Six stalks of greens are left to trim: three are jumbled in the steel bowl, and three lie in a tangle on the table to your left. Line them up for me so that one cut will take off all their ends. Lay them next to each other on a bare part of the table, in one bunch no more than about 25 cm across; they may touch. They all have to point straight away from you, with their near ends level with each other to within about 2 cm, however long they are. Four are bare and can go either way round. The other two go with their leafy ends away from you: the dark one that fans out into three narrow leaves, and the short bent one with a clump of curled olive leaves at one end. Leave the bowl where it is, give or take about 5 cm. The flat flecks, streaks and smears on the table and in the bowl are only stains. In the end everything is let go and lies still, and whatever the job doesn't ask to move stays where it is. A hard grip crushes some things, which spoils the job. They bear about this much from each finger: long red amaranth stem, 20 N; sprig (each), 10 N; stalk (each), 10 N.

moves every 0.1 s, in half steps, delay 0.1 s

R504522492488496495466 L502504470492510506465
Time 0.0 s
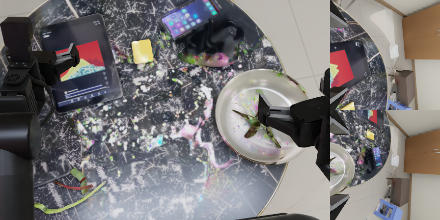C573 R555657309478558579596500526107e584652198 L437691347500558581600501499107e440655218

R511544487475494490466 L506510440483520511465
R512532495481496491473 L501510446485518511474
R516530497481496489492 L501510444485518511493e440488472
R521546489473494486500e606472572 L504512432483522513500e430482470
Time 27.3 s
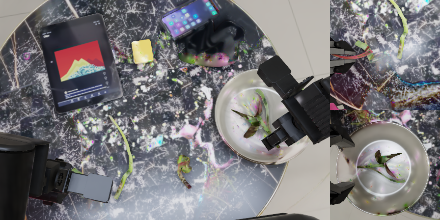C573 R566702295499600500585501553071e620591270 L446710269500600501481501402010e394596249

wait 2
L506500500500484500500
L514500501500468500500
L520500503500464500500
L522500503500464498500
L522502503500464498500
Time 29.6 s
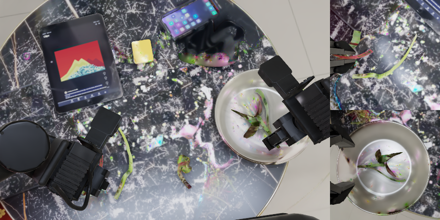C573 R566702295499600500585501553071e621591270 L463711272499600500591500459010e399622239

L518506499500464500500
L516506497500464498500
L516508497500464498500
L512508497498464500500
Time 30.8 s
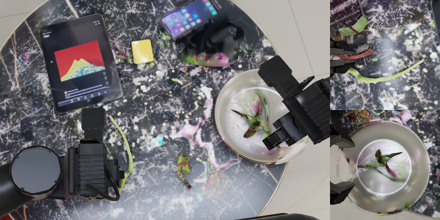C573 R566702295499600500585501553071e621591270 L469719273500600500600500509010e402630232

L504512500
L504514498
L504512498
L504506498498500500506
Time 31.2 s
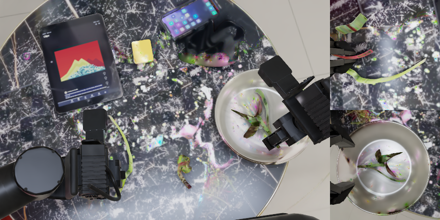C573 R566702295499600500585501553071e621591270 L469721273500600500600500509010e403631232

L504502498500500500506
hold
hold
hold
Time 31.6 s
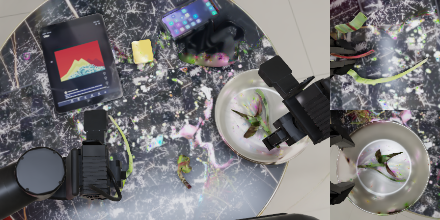C573 R566702295499600500585501553071e620592270 L469721273500600500600500509015e403631232

hold
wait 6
R506528500500496500460 L500478500
R510558501500492500460 L500456500
R510568495498494498460 L488440503500482500500
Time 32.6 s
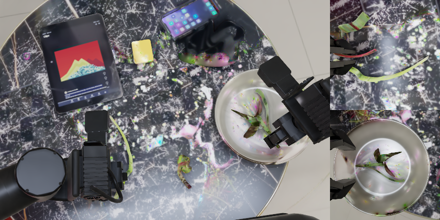C573 R567707296499600501583501556041e619593271 L470717272500600499600500508015e402630231

R504562492498498498479 L476436503500466500500
R500554494498500500491 L462446494500462500540
R502548494 L453454487500462500540
R502534496 L437476480500460500540
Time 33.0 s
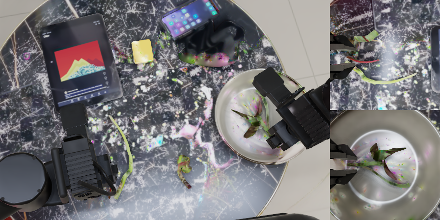C573 R567718296499600500583501556021e616598273 L464706271500600500594500534046e396626225

R502524496 L429494478500460502526
R500514500e498516496 L453502481498478502515
R500506500e500512496 L485502491498494500505e490486495
R500502500500500500487
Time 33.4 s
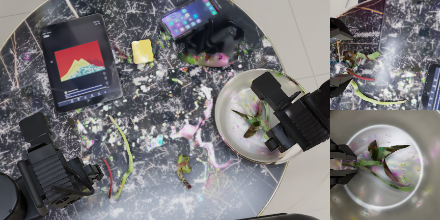C573 R567721295499600500583501556021e615601273 L455705268500600499587500550072e391621219

R502502500500500498487 L496498504
R502500500500500498492 L496498504
L496498502
hold
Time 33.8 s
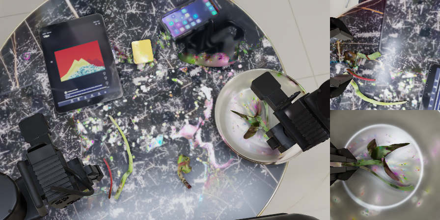C573 R567721295500600500583500556009e615601273 L455705268500600499587500550072e390621220

hold
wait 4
R500490500
R500480500
R498458502
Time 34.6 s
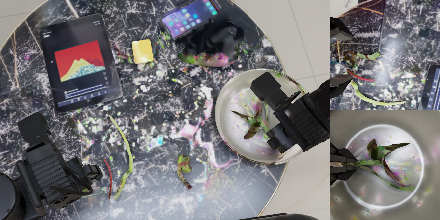C573 R567719295500600499583500556009e615600273 L455705269500600499587500550072e390620220

R498446504
R498448506
R498470504
R500476504
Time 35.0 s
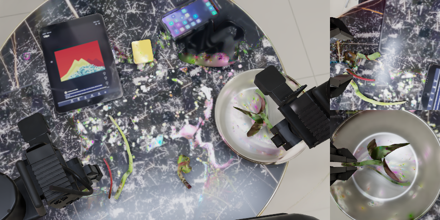C573 R567711295500600500583500556009e618596271 L455705269500600499587500550072e390620220

R500472500 Le497490510
R498472504 Le497490512
R498478502 L498498504
R500482502e511498491
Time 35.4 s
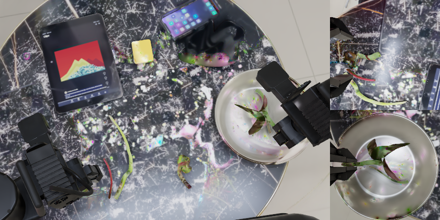C573 R567707295500600499583500556009e620594271 L455705269500600499587500550072e390619221

R500484502
R498486500
R498486498
R500484500
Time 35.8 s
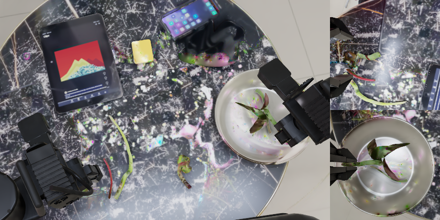C573 R567704295500600499583500556009e621594270 L455705269500600499587500550072e390619221

R500490500
R500494502 Le498492508
R498496500 Le498492508
hold
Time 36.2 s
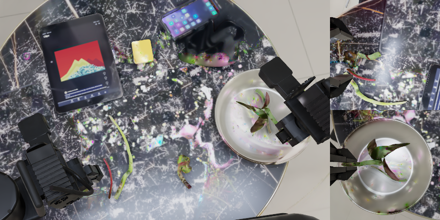C573 R567702295500600500583500556009e621593269 L455705269500600499587500550072e390619221

hold
hold
hold
hold
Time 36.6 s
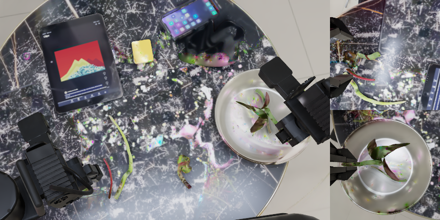C573 R567702295500600500583500556009e621593269 L455705269500600499587500550072e389618222

hold
hold
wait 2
R473500490500506500500
R445500479500510500500
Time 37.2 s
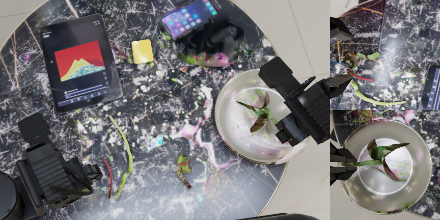C573 R566702295500600500583500555009e621593269 L455705269500600499587500550072e389618222

R430504470498510502500
R430504468498510502500
R430504468500510500500
R432502468500508500500
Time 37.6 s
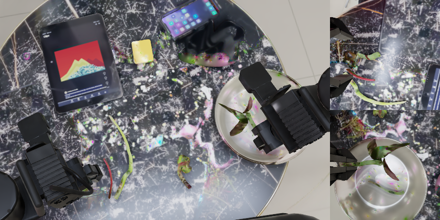C573 R553702291500600501588500547009e617597272 L455705269500600499587500550072e389618222

R432504466498508502500e473538510
R430506468498510502500e471542508
R428508466498512502500
R430512466498510502500
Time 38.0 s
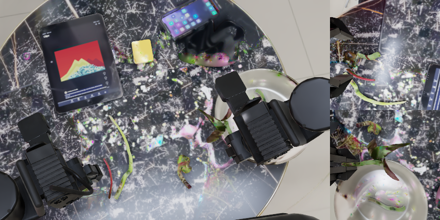C573 R540702286500600501592499539009e611603275 L455705269500600499587500550072e389618222

R430518466498510502500
R432520466498510500500
R434522466498510500500
R434524470498510502500e454552499
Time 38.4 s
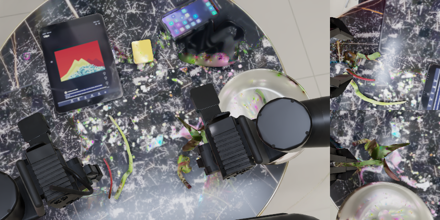C573 R526705280500600501595500532009e603611278 L455705269500600499587500550072e389618222

R436524470498510500500e452554495
R434526468498512500500
R436528470498510502500
R446526473500510502500
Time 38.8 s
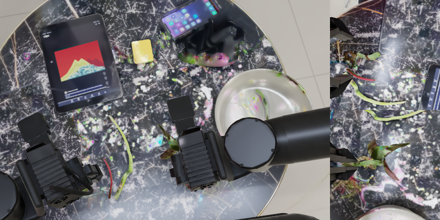C573 R513710275500600500597500523009e593620278 L455705269500600499587500550072e389618222

R461518482500508500500
R477524485
R486530493
R492530494
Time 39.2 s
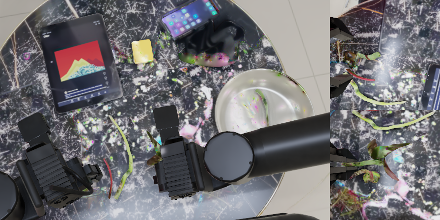C573 R506714272499600500598501519009e586625277 L455705269500600499587500550072e389618222

R494526494
R496522496
R496518494
R498512494
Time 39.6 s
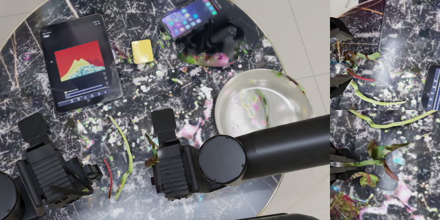C573 R505718272499600500598501519009e584627276 L455705269500600499587500550072e389618222

R498512494
R500516496
R500518496
R500514496
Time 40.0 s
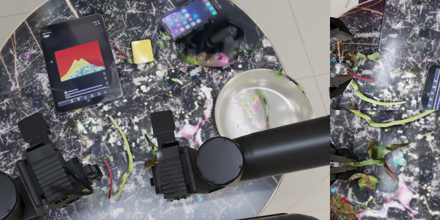C573 R505720272499600500598501519009e583628276 L455705269500600499587500550072e389618222

R500508496500500500506
R500506494500500500506
R500504494500500500505e496496506
R500504496e496494506
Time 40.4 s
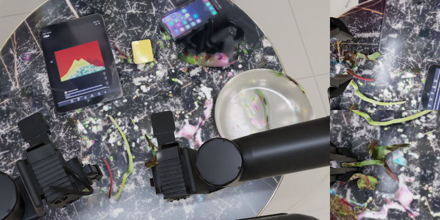C573 R505722272499600500598501518014e583628275 L455705269500600499587500550072e389618222

hold
hold
hold
hold
hold
